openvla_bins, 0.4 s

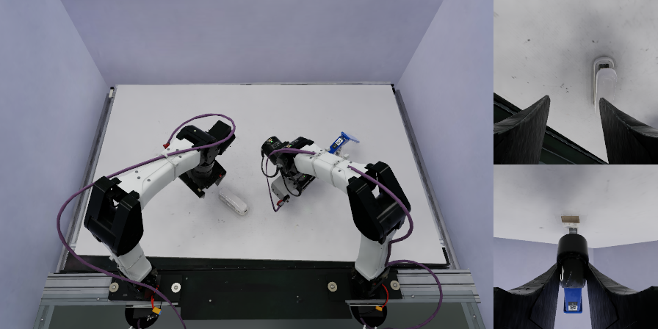R 218 6 993, 43 14 89, -62 -67 40, 30. L -116 69 938, -19 34 92, 69 -62 37, 54. Camera 951, -1 -51 -86

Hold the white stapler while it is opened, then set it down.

120 135 128 128 128 129 0 128 128 128 128 128 128 151
